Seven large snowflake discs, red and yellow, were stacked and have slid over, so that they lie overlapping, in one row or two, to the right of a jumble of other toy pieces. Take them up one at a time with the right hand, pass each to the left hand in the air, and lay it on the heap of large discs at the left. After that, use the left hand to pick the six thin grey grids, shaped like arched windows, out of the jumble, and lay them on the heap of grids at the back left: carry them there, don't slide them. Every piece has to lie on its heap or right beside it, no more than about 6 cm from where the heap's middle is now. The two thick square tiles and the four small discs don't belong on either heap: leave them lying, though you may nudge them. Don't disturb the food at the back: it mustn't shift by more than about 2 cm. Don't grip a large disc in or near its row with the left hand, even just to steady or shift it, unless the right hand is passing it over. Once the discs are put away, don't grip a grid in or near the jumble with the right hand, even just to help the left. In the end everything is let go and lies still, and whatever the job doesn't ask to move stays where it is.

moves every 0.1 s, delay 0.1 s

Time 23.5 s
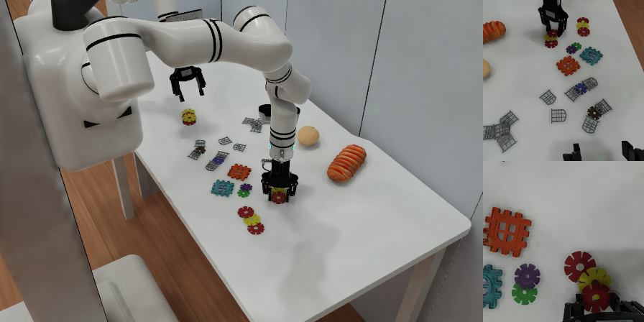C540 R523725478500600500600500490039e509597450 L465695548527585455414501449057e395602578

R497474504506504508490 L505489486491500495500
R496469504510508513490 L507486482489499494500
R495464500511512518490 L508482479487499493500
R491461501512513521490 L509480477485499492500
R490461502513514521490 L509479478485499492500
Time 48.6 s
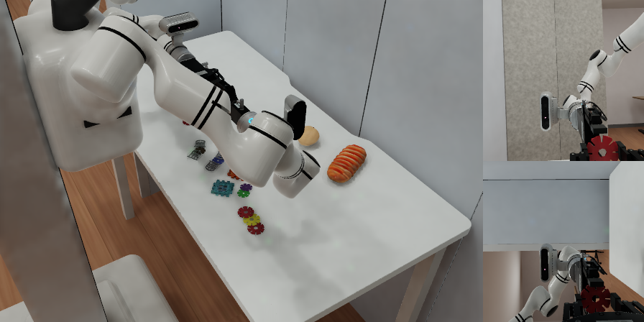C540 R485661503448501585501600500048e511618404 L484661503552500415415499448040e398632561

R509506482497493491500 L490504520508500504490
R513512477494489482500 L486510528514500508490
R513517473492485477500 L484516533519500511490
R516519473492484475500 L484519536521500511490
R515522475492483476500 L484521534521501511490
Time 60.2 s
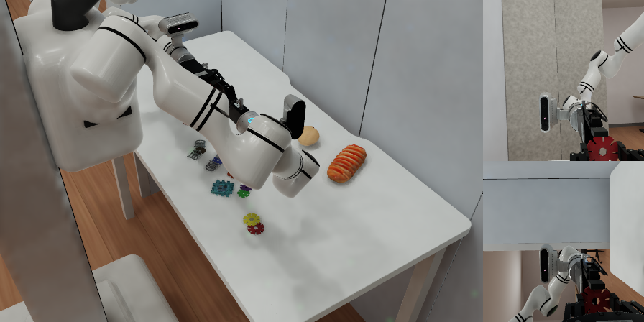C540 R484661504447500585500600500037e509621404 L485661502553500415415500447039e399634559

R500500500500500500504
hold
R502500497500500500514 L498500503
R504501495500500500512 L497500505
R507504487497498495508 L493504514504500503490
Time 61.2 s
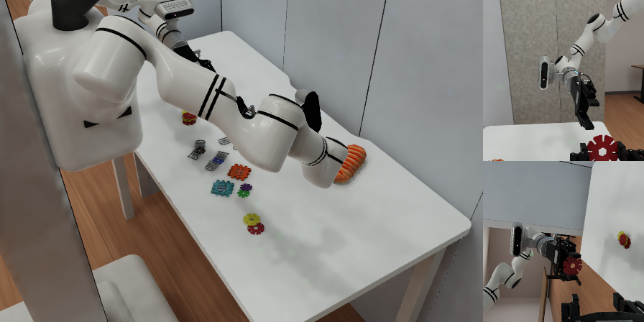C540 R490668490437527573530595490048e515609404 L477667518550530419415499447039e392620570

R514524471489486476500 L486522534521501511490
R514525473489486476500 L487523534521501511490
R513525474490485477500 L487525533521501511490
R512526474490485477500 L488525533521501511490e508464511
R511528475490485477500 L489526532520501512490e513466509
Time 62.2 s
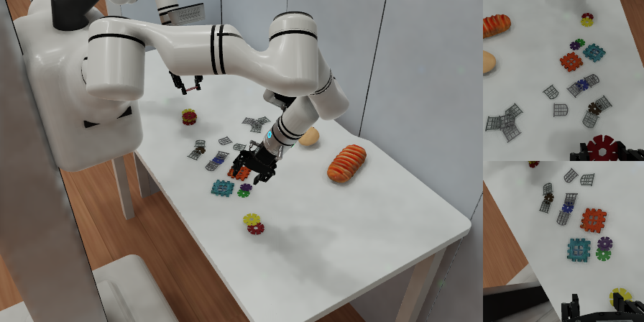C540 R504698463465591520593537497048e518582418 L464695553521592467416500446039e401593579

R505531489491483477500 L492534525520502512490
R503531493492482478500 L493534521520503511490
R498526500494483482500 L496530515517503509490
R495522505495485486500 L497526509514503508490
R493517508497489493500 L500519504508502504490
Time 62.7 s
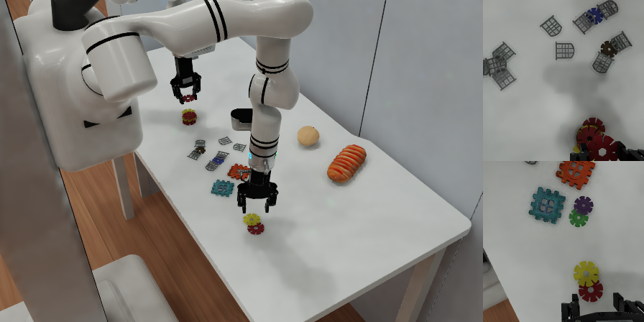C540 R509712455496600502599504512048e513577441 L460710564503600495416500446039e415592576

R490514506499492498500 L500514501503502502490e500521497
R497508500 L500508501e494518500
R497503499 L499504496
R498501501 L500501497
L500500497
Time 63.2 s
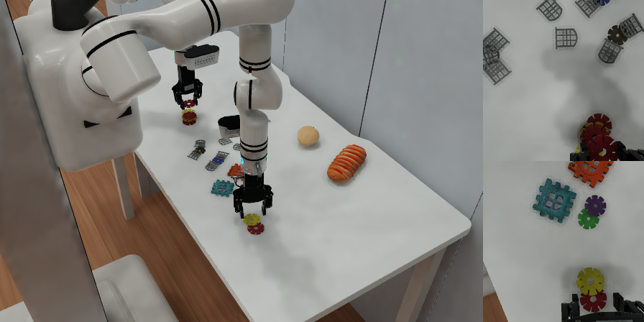C540 R507717457500600500598500520048e506580454 L460714565500600501415500448039e419598574

L500500497
L500501497
L500501498
hold
hold
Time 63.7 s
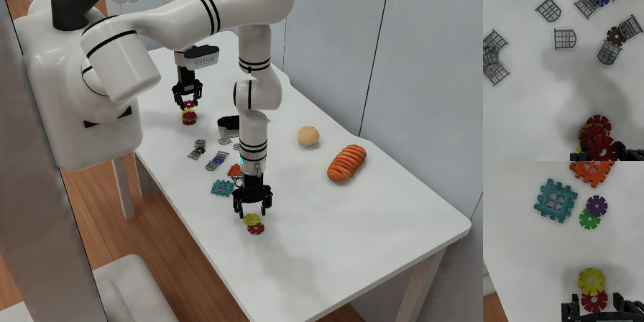C540 R507717457500600500598500521048e506581455 L460714565500600500415500448039e419599573

hold
R500504502 L500504500
R500509505 L500508500
R500514507 L500512500
R500516507 L499514501e496517498
R499515505 L499512501e494517498
R499513503 L499510501
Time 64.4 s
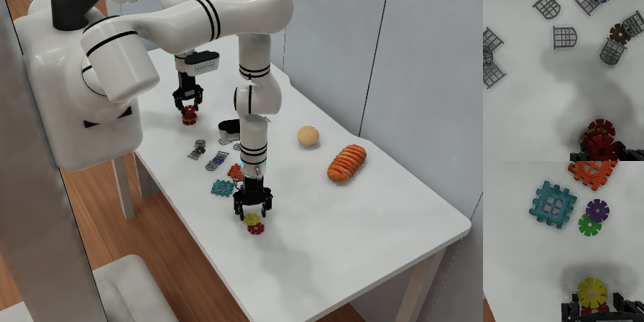C540 R507723460501600500598499521048e506585455 L460720564500600500414500448039e418603573

R499509501 L500507501
R499506500 L500505501
R499503500 L500502501
hold
hold
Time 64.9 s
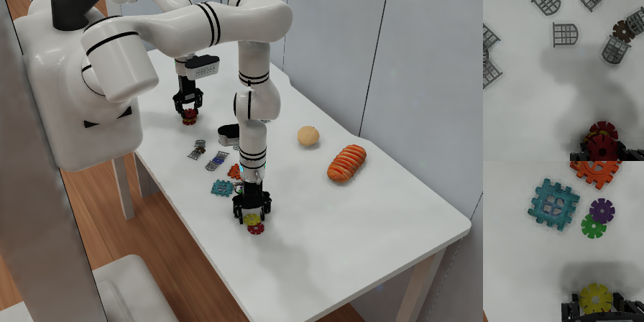C540 R507725460500600500598500521048e506589455 L460722564500600500415500448039e418606572

hold
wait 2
R500500500500500500484 L500500501500500500519
R500500500500500500484 L500500501500500500519
R501499500500500500489 L500500501500499500515
R501499500500500500493
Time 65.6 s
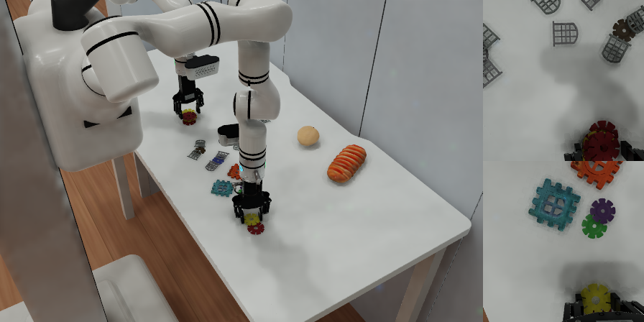C540 R506725460500600500598500521039e507588454 L460722564500600500415500448056e417605572

R500492501500501501493 L501491499499500499500
R499484501501501501493 L501483497497500498500
R500476504504505507490 L503473493491500495500
R499472507506509514490 L503468488486500492500
R508467503507516517490 L505465484483498490500
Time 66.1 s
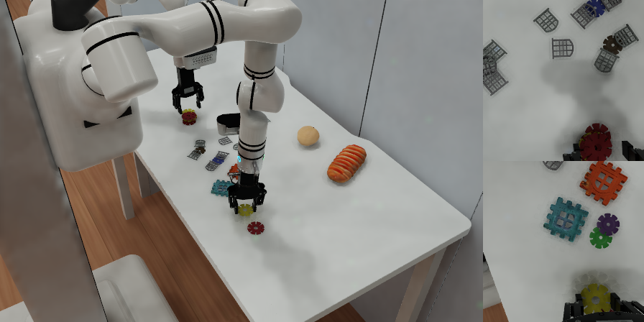C540 R502716466488599507598511518039e512585443 L461712561507599489414500449057e411602575

R505465497507518520490 L507464479481499489500
R500465503508518521490 L508465477480499488500
R497467505507517522504 L508466476480498489500
R494468510508516522500 L508467475481498490500
R492468513508516522490 L510467474481498489500
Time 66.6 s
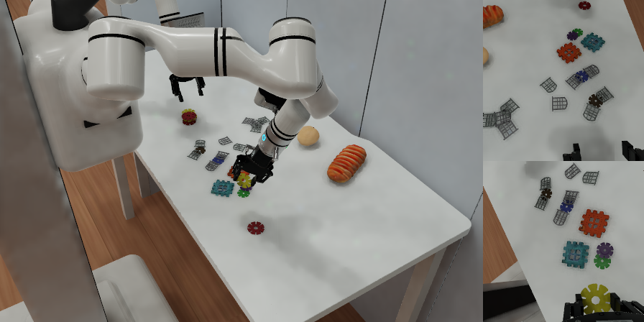C540 R501698471457586528589546497039e519589415 L465695549527586456414500449057e396602578

R491469515508515522490 L510469473480498489500
R490469518509514522490 L509470471480499489500
R488470520510514523504 L510471469480499489500
R487470521510514523500 L511471469480499489500
R487470522509514523490 L512472468480500489500
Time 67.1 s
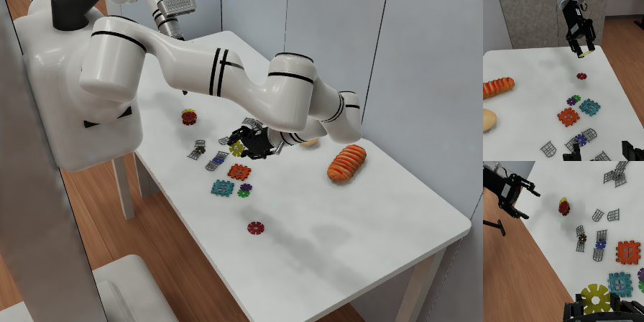C540 R496681481438558554562578488039e518599408 L471679534543559431415501448057e390611575

R486470523509514523490 L512473468480500489500
R486472524510514522490 L512475467480500489500
R486473524510513522490 L513476467480499489500
R485474526510513523504 L514477466480499489500
R484475528510514523500 L514478466480500489500e517526480
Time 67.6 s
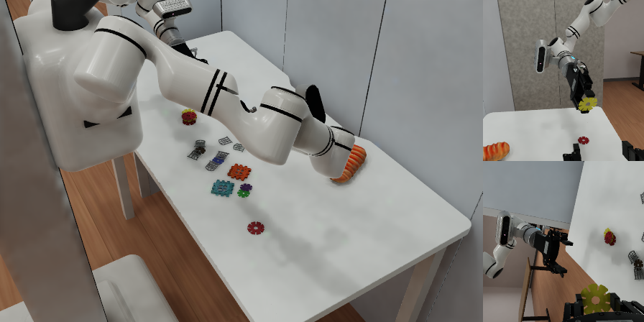C540 R490666494439522576524597492039e514611404 L478667517551522417415501447057e392624567

R485482524509512519490 L513483470483500491500e519521482
R487487520507509516490 L512489474487501494500
R490492515504505510490 L510493478493501497500
R492495511502502505490 L509494481497500499500
R497497506501501501504 L507496487
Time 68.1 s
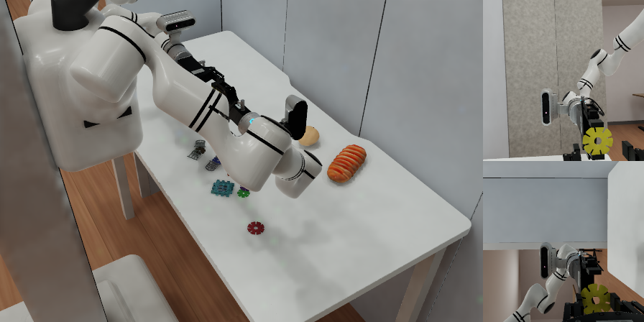C540 R484661503447501585501600499039e509621402 L483661505553501415415500447057e399633561

R498499502 L504499491
R500499500500500500490 L502500496
L500500497
L499500498
R500499500501500500504
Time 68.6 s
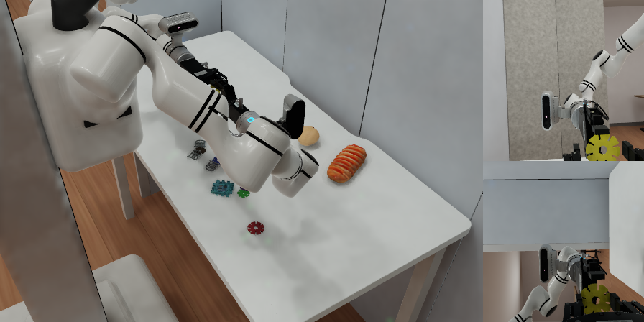C540 R484660504448501585500600499039e509621402 L485661503553500415415500447057e398633560

hold
R500500501500500500490
L500499499500501500475
L500499499500500500475
R500500500500500500504 L500499500500500499484
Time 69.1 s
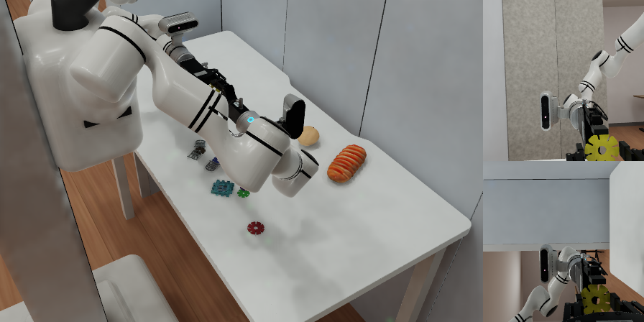C540 R484660504448500585501600500039e509621403 L485661502553500415415500447041e398634560

L500500500500500499493
R500500500500500500490 L500500500500500500492
L500499500500500500492
hold
R500500500500500500504
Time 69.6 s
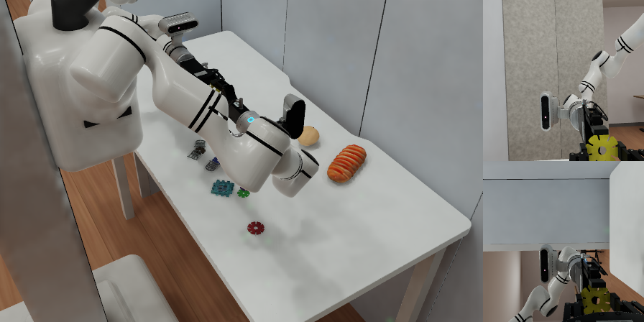C540 R484660504448500585501600500039e509621403 L485661502553500415415500447041e398634560

hold
R500500500500500500490
hold
hold
R501500497500500500514 L498500503
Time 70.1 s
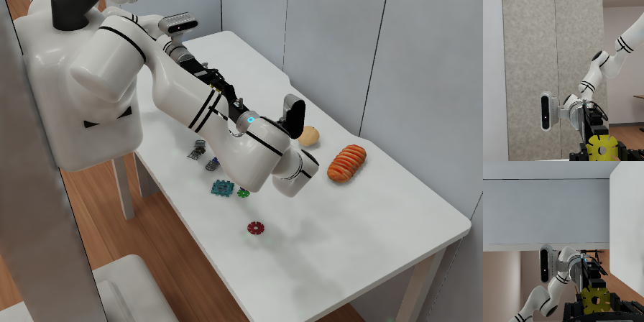C540 R484660504447500585501600500039e509620402 L485661502553500415415500447041e398633560

R503500494500500500511 L497501506
R508504486495500497507 L493504516505500503490
R512508479490500495500 L490507524510500506490
R517515469484500490500 L486514534516500510490
R519520463479500486500 L483520539521500512490
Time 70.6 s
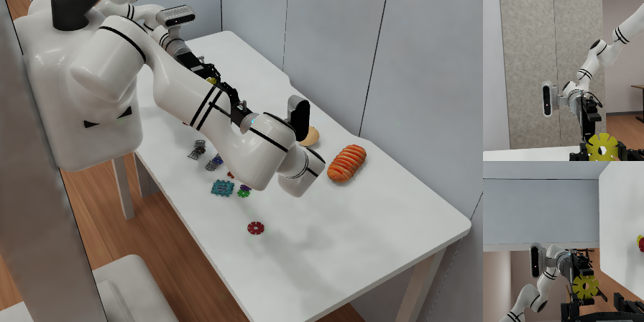C540 R487663497447514584507599487049e511612397 L480663511551515415414499448041e394626566

R520524461477500484500 L484523542524499513490
R520525462477500484500 L484525541524500513490
R518528464477500485500 L485527540523500513490
R517528466477500485500 L486527540523500513490
R516529468478500484500 L487529539524500513490e509460512
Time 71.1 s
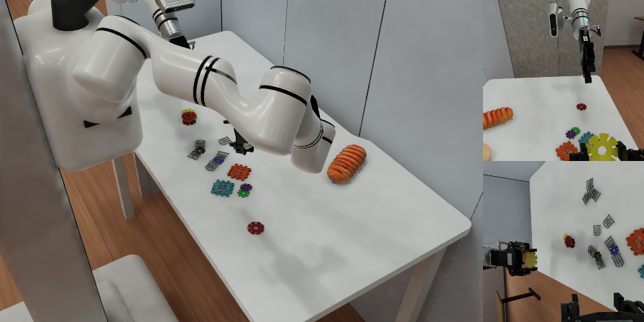C540 R494677480456555571527583452049e514591392 L472675530544555429415499447041e390609576

R516528470478499484500 L488529539524500513490e514461510
R514529471478498485500 L487531538523501513490
R514529476479498484500 L488532537523501513490
R513530479479497484500 L490533536523501513490
R510531483480496485500 L490533535524501513490
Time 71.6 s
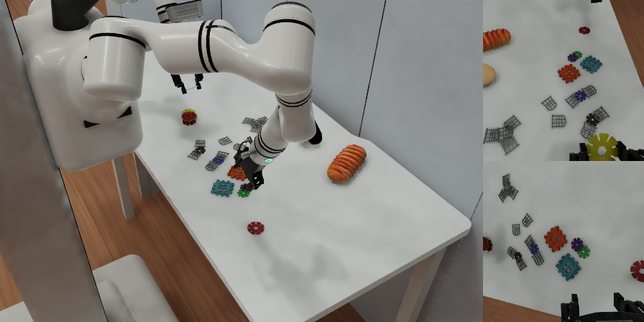C540 R501695461475588540543547423049e516575405 L465691549525587458415499447041e398594579

R508532489480495486500 L491536532524501513490
R504535489479496486500 L492538527523502512490
R500532496483495489500 L495534520519503510490
R495528499486494492500 L497528514515503509490
R497521499491497495500 L500521509509501505490
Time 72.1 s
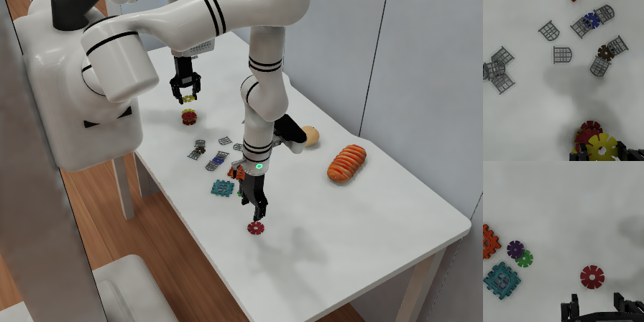C540 R507713452499600503550503414049e511575444 L460710563502600496415500447041e415592576

R495516501496497498500 L500515505504501502490e502520497
R499509499 L500508504e495516500
R500503499 L500503500
hold
hold
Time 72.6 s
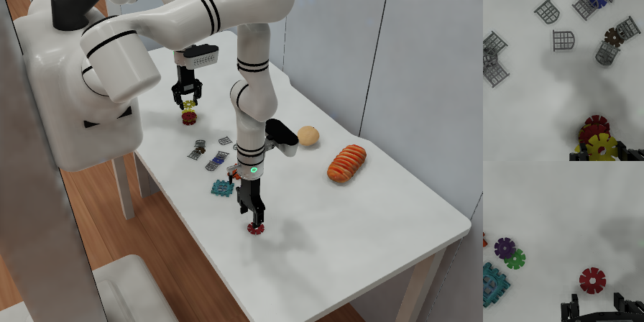C540 R506716453501600500553500415049e506580454 L460714564500600500414500448041e419598574

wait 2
R502505500 L500504500
R504510500 L500508500
R506514501 L500512500
R507516501 L500514501e496519497
R505515501 L500513501e495519498
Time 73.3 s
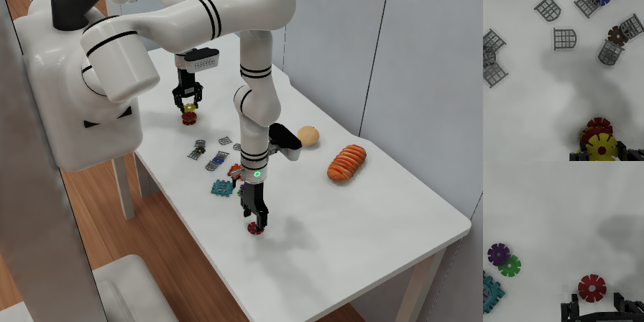C540 R509721453501600500552499415049e507584454 L460718564500600500414500448041e419601573

R501513500 L500510500
R499509500 L500506500
R499507501 L500505500
R499504501 L500503500
R498501501
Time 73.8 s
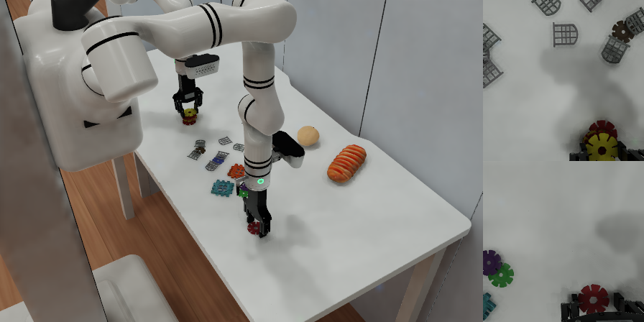C540 R510725453501600500552499415049e508588453 L460721564500600500415500448041e418605572

R498501500
hold
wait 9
R498500500500499501481 L500500500500500500518
R498500500500499501481 L500500500500500500518
R499500499500500500488 L500500500500500500513
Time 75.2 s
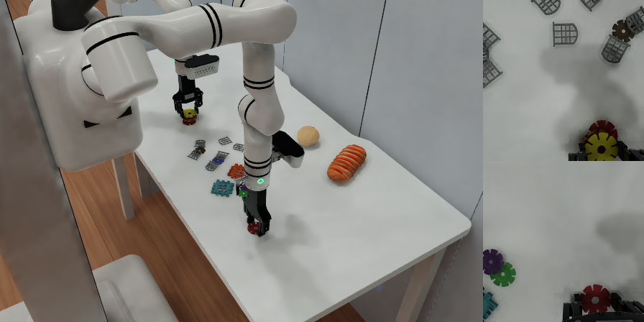C540 R509725453500600500553500415037e508589453 L460721564500600500415500448054e418605572

R500500500500500500493
R500500500500500500493
R500500500500500500493
hold
hold
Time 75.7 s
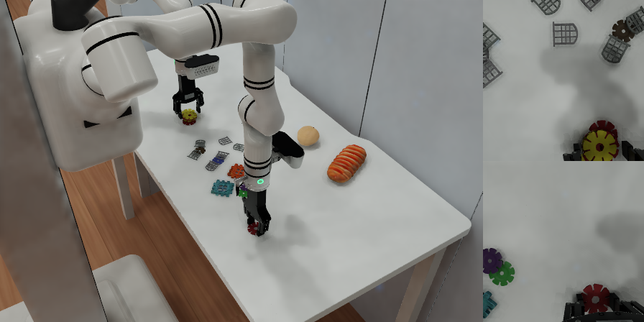C540 R509725453500600500553500415037e509588452 L460721564500600500415500448056e417604573

hold
R500496501500500500507 L501494500
R500491501 L501488499
R500484503504500502500 L502481497496500497500
R499480505507500504500 L504477494491500494500
R501477505510502505500 L504476493489499493500
R500475507511502506500 L505475490488498493500
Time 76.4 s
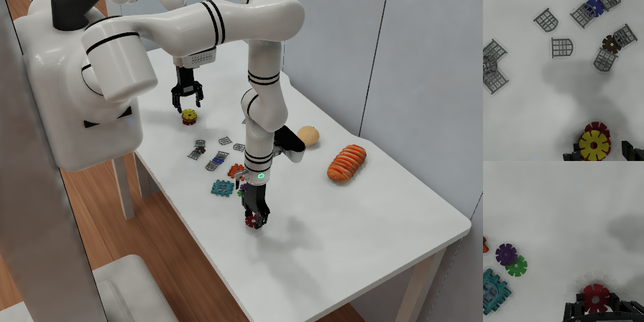C540 R507718456494599509554510416038e512583443 L460713562506599490414500449056e411601575

R501475506511502507500 L505475487488499493500
R501475507512502507500 L504476487488499493500
R500476506512503507500 L505477485487499493500
R499478504511503507500 L505478485488499493500
R498479506511502507500 L506478486488498493500
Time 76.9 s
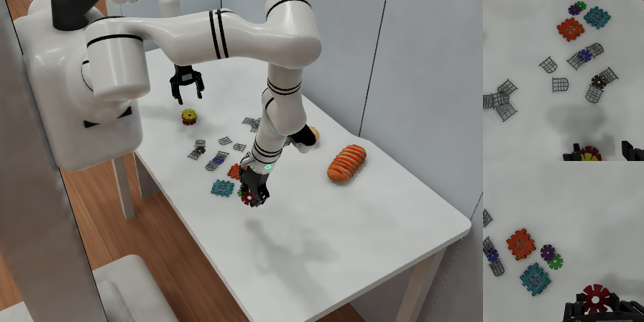C540 R504705463481593530550536421038e518579418 L463701554519593469414500448056e401599578

R498479506511502507500 L505478485487499493500
R498480507511502507500 L506479485488499493500
R497481507511502507500 L506479484488499493500
R496482508511502508500 L506479483488499493500
R494482509510502508500 L506480482487499493500
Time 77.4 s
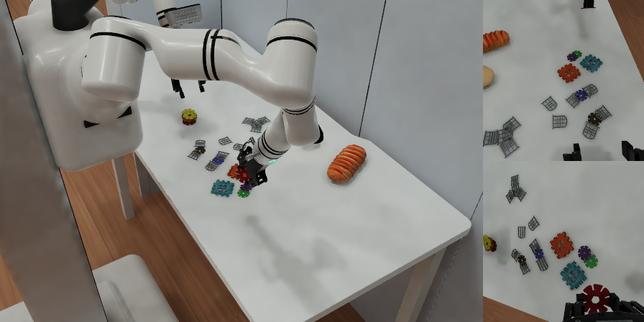C540 R501694470469581550544558432038e517583400 L466690546531581450415501448056e393602578

R494482511510501508500 L507481481487500493500
R493481513512501508500 L507481481487499493500
R493482513512501508500 L508481481487499493500
R491483512511501508500 L507481481487499493500
R492482515511501508500 L508481481487500493500
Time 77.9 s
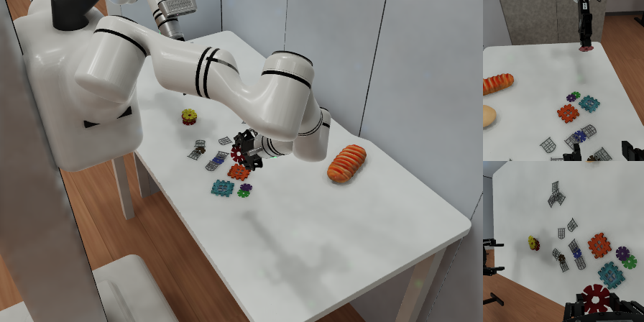C540 R498685476461567564536575444038e515589393 L470682537540565435415500448056e390608576

R492482516512501508500 L507482480488500493500
R492483517512500508500 L508482480488499493500
R490483516512500508500 L508482479487500493500
R490482517512500508500 L508483479487500493500
R490483517512500508500 L508483479487500493500
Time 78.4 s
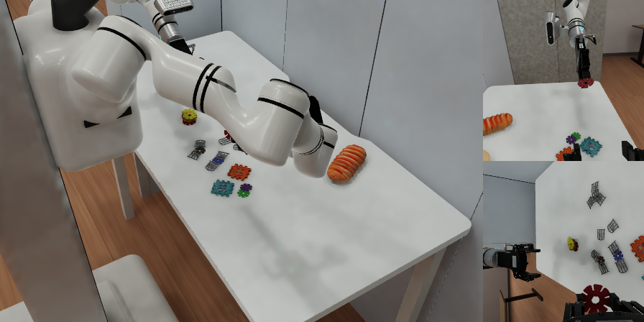C540 R494674485453544577523590463038e513599392 L474672525548541422415500448056e390617572

R491483519512500508500 L508484479487500493500
R490483519512500508500 L509485479487499492500
R489484520513500508500 L510485479487499492500
R489485520513500508500 L509486479487500493500e511515489
R488486520512500508500 L510487479488500493500e514515488
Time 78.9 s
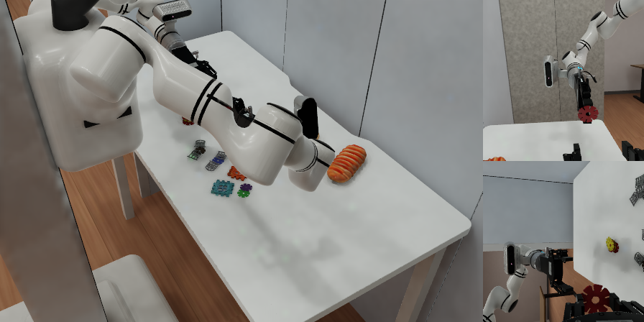C540 R489666495448519583511598484038e511611395 L479665514552516416415501447056e393627566

R488485521512500508500 L510489477488500494500
R489489519511500507500 L510490478490500495500
R491492516509500506500 L510491482493500496500
R493496511505500504500 L509494486497500498500
R495498509 L507496488
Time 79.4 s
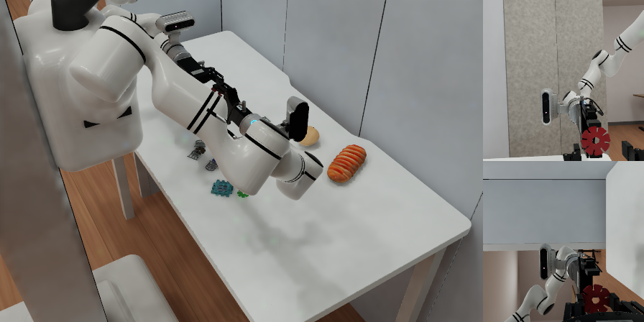C540 R484661503447501585500600499038e508622401 L483661505553500415415499447056e398633560

R498499505 L505497492
R500499502 L503499494
R500498501 L501500497
L500499498
hold
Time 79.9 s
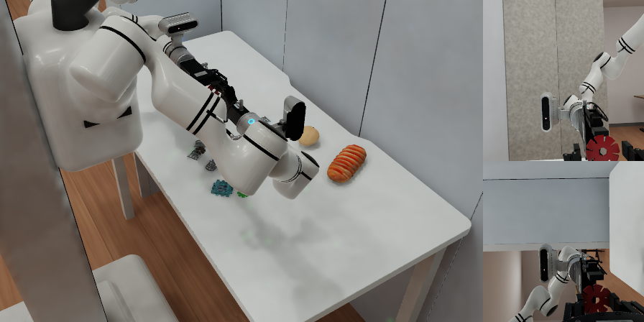C540 R484661504447500585500600500038e507623402 L485661502553500415415500447056e398634559

hold
hold
hold
L500500500500500500474
L500500500500500500474
L500500500500500500483
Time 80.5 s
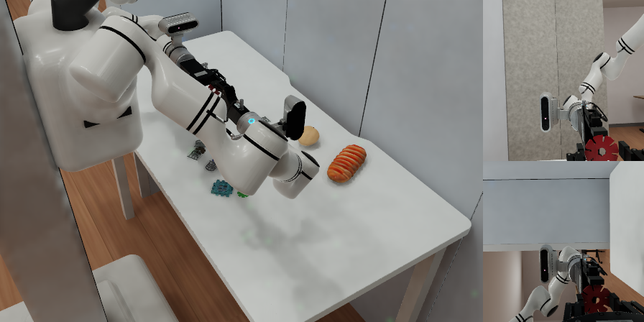C540 R484661504447500585500600500038e508623402 L485661502553500415415500447039e398634559

L500500500500501500492
L500500500500501500492
L500500500500500500492
hold
hold
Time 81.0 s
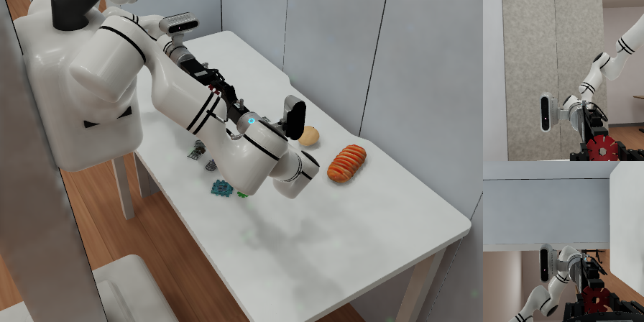C540 R484661504447500585500600500038e508623402 L485661502553500415415500447039e399634559

hold
hold
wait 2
R502500497500500500517 L498500503
R504500495500500500517 L497500506
R508503488495500497512 L493504516505500502490
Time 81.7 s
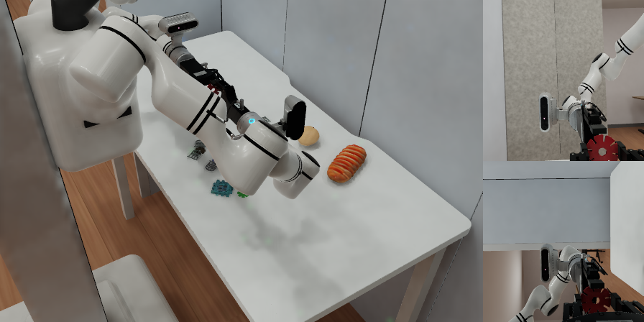C540 R484660503447500585500600500051e508620401 L484661503552500415415499448039e397632561

R511506481490500494500 L490507524509500505490
R516511473484500490500 L487514533516499509490
R520515469479500487500 L484521538521499511490
R523518467477500485500 L484525541523500512490
R524519468477500484500 L484528540522500513490
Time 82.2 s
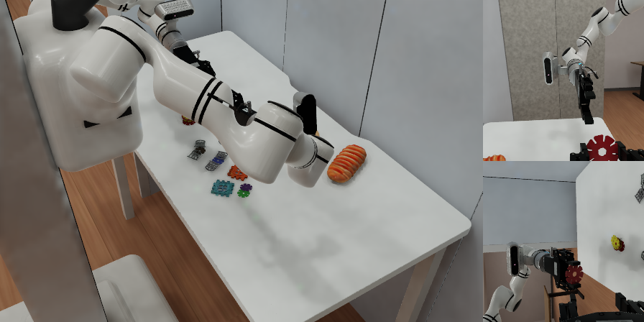C540 R492666491450532580516595472054e513603394 L476670519549533419415499448039e392620570

R522521469478500485500 L486528539522500512490
R522520471478500485500 L487530538523500512490
R521521472478500485500 L488531537523501512490e508464513
R522519474479499484500 L488532536523501512490e513466510
R521520474479498485500 L488534536523500513490
